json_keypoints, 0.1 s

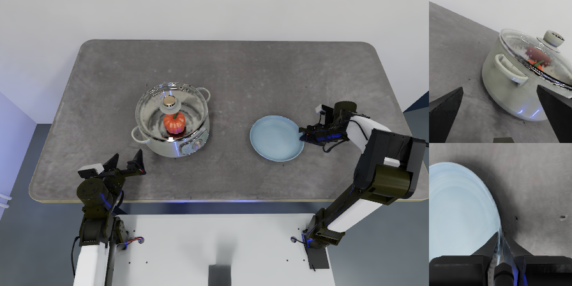R 340 -318 26, 31 38 -87, -4 -91 -41, 3. L 233 274 123, 96 -17 -24, -6 -90 43, 88. Camera -96 20 826, 47 -2 -88, -1 -100 1
{"right": {"points": [302.8, -363.9, 130.5, 340.4, -307.3, 30.9, 339.4, -328.7, 21.1]}, "left": {"points": [118.8, 295.0, 151.3, 230.5, 225.4, 146.0, 236.5, 322.8, 99.2]}}

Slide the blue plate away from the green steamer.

{"right": {"points": [305.4, -376.2, 134.4, 345.0, -317.9, 36.7, 344.9, -335.9, 28.0]}, "left": {"points": [118.8, 295.0, 151.4, 230.5, 225.4, 146.2, 236.5, 322.8, 99.3]}}
